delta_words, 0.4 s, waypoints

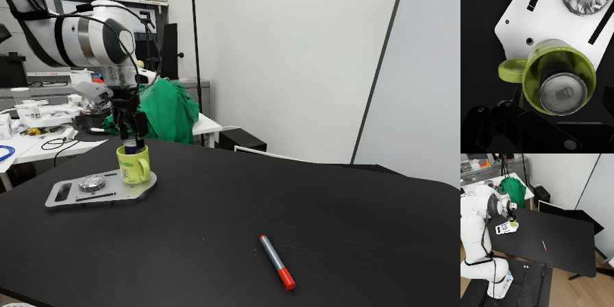R -276 276 628, 0 100 0, -75 0 66, 88. Camera 408, 1 43 90, 100 -3 0

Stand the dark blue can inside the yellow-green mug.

R up 94 near 4 tipaway 0
